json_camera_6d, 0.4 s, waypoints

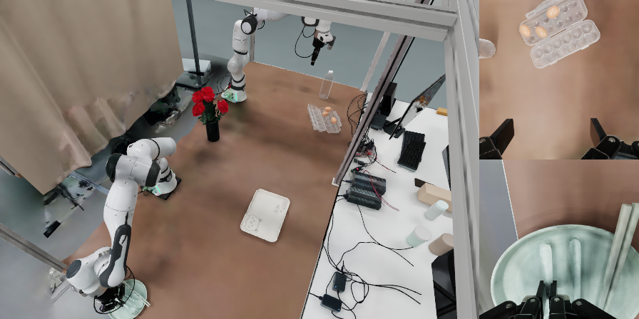R -557 676 1198, 23 73 64, 49 -66 58, 9. L 508 -669 1740, -1 63 78, -40 71 -58, 88. Camera 1378, 0 -65 -76
{"right": {"position": [-0.557, 0.676, 1.198], "rotation": [-0.844, -0.181, 0.504, 0.485, -0.657, 0.577], "gripper": 0.009}, "left": {"position": [0.508, -0.669, 1.740], "rotation": [0.916, 0.318, -0.244, -0.401, 0.711, -0.578], "gripper": 0.088}}

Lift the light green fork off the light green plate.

{"right": {"position": [-0.534, 0.577, 1.120], "rotation": [-0.892, -0.114, 0.438, 0.383, -0.704, 0.597], "gripper": 0.000}, "left": {"position": [0.508, -0.669, 1.740], "rotation": [0.916, 0.318, -0.244, -0.401, 0.711, -0.578], "gripper": 0.088}}
